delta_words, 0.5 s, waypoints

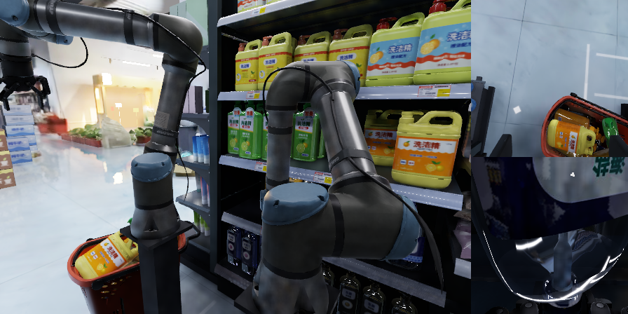R 433 320 992, 60 -33 72, -77 0 64, 36. L -713 8 817, -24 93 28, 53 -12 84, 88. Camera 538, 0 21 98, 100 0 0

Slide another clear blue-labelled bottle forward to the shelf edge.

R left 47 near 65 ccw 12 close 36 L right 0 tipaway 0
